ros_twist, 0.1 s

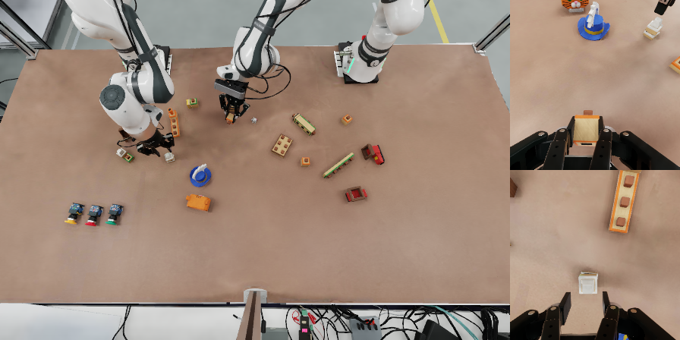R 442 -364 74, 1 0 -100, -40 92 -1, 46. L 279 -99 59, 52 -28 -81, -43 -90 4, 32. Camera 826 28 928, -33 -2 -94, 0 100 -2

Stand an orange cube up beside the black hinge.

right_twist: {linear: {x: 0.000, y: 0.000, z: 0.000}, angular: {x: 0.00, y: 0.00, z: 0.00}}
right_gripper: {position: 0.046}
left_twist: {linear: {x: 0.006, y: -0.022, z: -0.029}, angular: {x: -0.04, y: -0.18, z: -0.05}}
left_gripper: {position: 0.000}
